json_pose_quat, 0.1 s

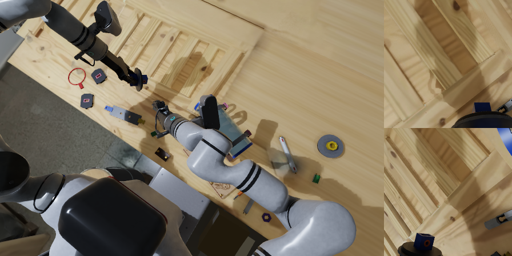R 286 148 162, 10 70 -70, -57 -54 -62, 40. L 342 300 159, 7 -30 -95, -55 -81 21, 32. Camera 228 -95 763, 11 19 -97, 54 -84 -10
{"right": {"position": [0.286, 0.148, 0.162], "rotation": [0.378, -0.874, 0.297, 0.071], "gripper": 0.040}, "left": {"position": [0.342, 0.300, 0.159], "rotation": [0.135, 0.947, -0.280, 0.076], "gripper": 0.032}}

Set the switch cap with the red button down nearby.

{"right": {"position": [0.299, 0.143, 0.181], "rotation": [0.406, -0.859, 0.304, 0.070], "gripper": 0.041}, "left": {"position": [0.356, 0.272, 0.176], "rotation": [0.166, 0.953, -0.239, 0.083], "gripper": 0.000}}
